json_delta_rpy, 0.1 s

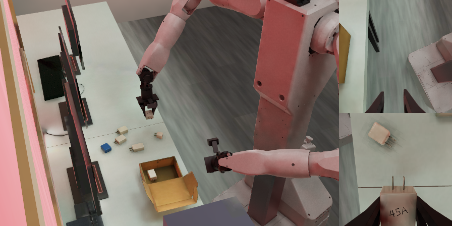R 370 -531 90, 9 21 -97, 92 -38 0, 40. L 387 -53 132, -28 -60 -75, -91 41 1, 23. Base. Head -44 60. Camera 1360 852 1548, -48 -59 -65, -78 63 0

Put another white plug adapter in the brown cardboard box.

{"right": {"position": {"x": 6.5, "y": 12.8, "z": 2.7}, "rotation": {"roll": 0.1, "pitch": 0.1, "yaw": -0.3}, "grip": 0.38}, "left": {"grip": 0.27}}
